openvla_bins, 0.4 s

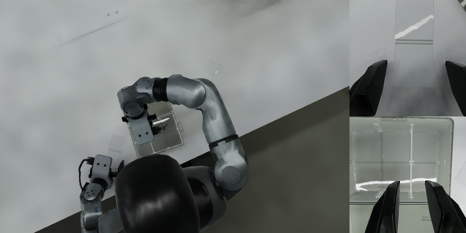R -96 39 776, 12 49 87, -95 31 -5, 26. L -211 150 829, 15 -50 85, 97 23 -3, 64. Camera 864, 1 -11 -99

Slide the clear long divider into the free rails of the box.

128 128 128 128 128 128 82 128 129 135 128 128 128 199
